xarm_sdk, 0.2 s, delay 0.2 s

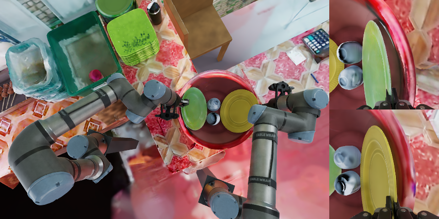R 487 -403 376, -9 30 -95, 31 -90 -31, 6. L 382 -43 382, 8 -32 -94, -27 90 -33, 4. Camera 219 -114 1382, 11 14 -98, 35 -93 -10
right.set_servo_cartesian([487.1, -403.1, 375.9, -161.7, -0.9, 18.6])
right.set_gripper_position(55)
left.set_servo_cartesian([382.0, -43.4, 382.3, -160.5, -0.9, -163.8])
left.set_gripper_position(41)

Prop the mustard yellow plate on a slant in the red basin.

right.set_servo_cartesian([486.1, -403.1, 372.9, -161.5, -0.7, 18.6])
right.set_gripper_position(0)
left.set_servo_cartesian([382.1, -43.3, 380.2, -160.5, -1.0, -163.8])
left.set_gripper_position(1)
